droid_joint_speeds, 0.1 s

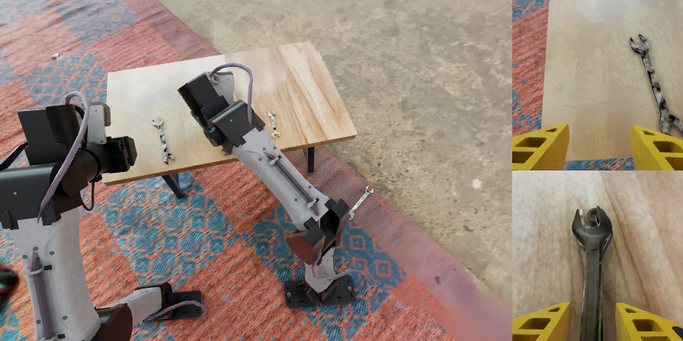R joints 37 108 123 -64 29 28, 421 -1 326, 76 -2 -65, -3 -100 0, 28. L joints 3 76 109 -78 0 0, 299 232 384, 70 3 -71, 4 -100 -1, 40. Camera -39 -49 876, 46 -2 -89, -9 -100 -2

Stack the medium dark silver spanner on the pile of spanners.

[0.00, 0.04, 0.30, -0.06, -0.01, 0.01, 0.69, 0.00, 0.00, 0.00, 0.00, 0.00, 0.00, 0.57]
